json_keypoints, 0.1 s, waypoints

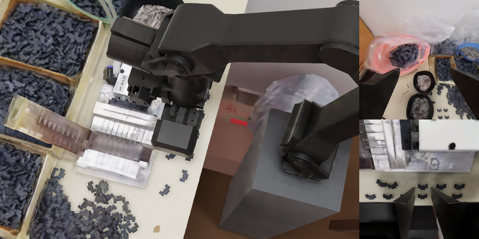R 199 -245 24, 0 0 -100, 0 -100 0, 26. L 358 213 280, 77 -2 -64, -1 -100 2, 86. Camera 143 -2 756, 8 -29 -95, -96 -26 -1
{"right": {"points": [199.1, -245.2, 144.0, 198.9, -222.6, 24.0, 198.6, -268.4, 24.1]}, "left": {"points": [265.7, 215.2, 356.4, 357.3, 160.0, 280.4, 358.4, 266.0, 278.7]}}

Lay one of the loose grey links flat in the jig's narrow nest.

{"right": {"points": [200.8, -245.1, 138.0, 199.0, -222.2, 18.0, 198.5, -268.8, 18.1]}, "left": {"points": [265.5, 215.2, 356.6, 357.2, 160.0, 280.7, 358.3, 266.0, 278.9]}}
